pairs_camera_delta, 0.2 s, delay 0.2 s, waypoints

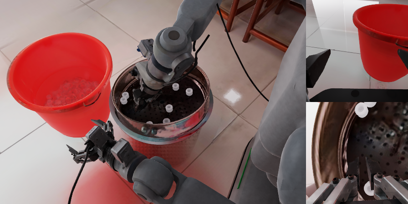R -49 24 883, -32 53 78, 82 -26 52, 13. L -222 91 810, -76 -31 57, 60 -68 42, 101. Camera 1078, 0 -57 -82

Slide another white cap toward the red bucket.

R: position x=+28 y=+23 z=-26 rotation rx=-6.4 ry=-1.8 rz=+2.3 grip=-1
